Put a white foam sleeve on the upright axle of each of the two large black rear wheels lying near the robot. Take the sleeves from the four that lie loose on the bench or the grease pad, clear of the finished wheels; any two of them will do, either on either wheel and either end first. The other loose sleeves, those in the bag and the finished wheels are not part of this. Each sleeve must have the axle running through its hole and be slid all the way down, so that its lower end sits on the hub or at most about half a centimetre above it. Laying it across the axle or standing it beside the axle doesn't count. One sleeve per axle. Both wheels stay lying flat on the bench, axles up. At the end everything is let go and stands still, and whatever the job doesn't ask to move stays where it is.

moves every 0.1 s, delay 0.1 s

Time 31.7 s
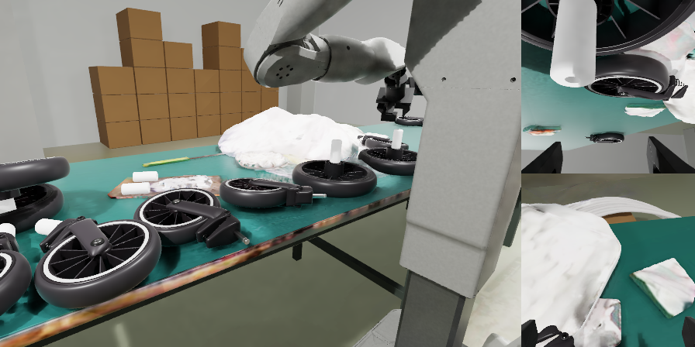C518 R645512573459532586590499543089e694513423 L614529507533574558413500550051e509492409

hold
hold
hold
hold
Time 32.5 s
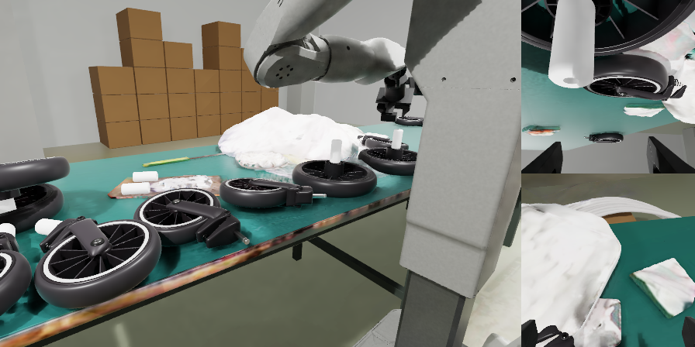C518 R645512573459532586590499543089e694513423 L614529507533574558413500549051e509492409

done
